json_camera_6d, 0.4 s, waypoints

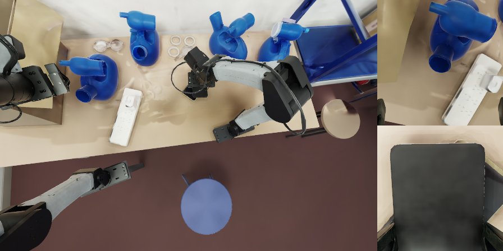R 53 -213 751, -7 -12 99, 100 -4 7, 75. L -376 -105 401, -23 -29 93, 94 -32 14, 98. Camera 728, 9 -19 -98
{"right": {"position": [0.053, -0.213, 0.751], "rotation": [-0.035, -0.992, -0.120, 0.997, -0.044, 0.070], "gripper": 0.075}, "left": {"position": [-0.376, -0.105, 0.401], "rotation": [-0.256, -0.903, -0.346, 0.938, -0.319, 0.137], "gripper": 0.098}}

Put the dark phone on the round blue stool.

{"right": {"position": [0.053, -0.226, 0.712], "rotation": [-0.024, -0.989, -0.147, 0.996, -0.037, 0.086], "gripper": 0.034}, "left": {"position": [-0.376, -0.105, 0.401], "rotation": [-0.256, -0.903, -0.346, 0.938, -0.319, 0.138], "gripper": 0.098}}
